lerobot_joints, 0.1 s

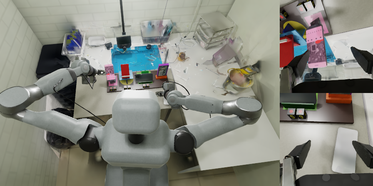R joints -124 -25 78 137 127 -12 54, 435 -175 90, 58 9 -81, 19 -98 3, 86. L joints 84 32 -48 -114 37 -33 27, 519 296 186, 55 -13 -83, 10 99 -9, 82. Camera -187 -14 1140, 50 1 -87, 4 -100 1
{"right_j1.pos": -124.4, "right_j2.pos": -24.8, "right_j3.pos": 78.1, "right_j4.pos": 136.6, "right_j5.pos": 127.2, "right_j6.pos": -11.5, "right_j7.pos": 54.3, "right_grip.pos": 86, "left_j1.pos": 84.2, "left_j2.pos": 32.0, "left_j3.pos": -47.8, "left_j4.pos": -113.6, "left_j5.pos": 37.2, "left_j6.pos": -32.5, "left_j7.pos": 26.5, "left_grip.pos": 82}

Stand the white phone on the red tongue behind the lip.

{"right_j1.pos": -122.2, "right_j2.pos": -26.6, "right_j3.pos": 79.9, "right_j4.pos": 129.2, "right_j5.pos": 143.6, "right_j6.pos": -18.2, "right_j7.pos": 56.8, "right_grip.pos": 87, "left_j1.pos": 84.3, "left_j2.pos": 32.0, "left_j3.pos": -47.9, "left_j4.pos": -113.6, "left_j5.pos": 37.1, "left_j6.pos": -32.7, "left_j7.pos": 26.8, "left_grip.pos": 82}
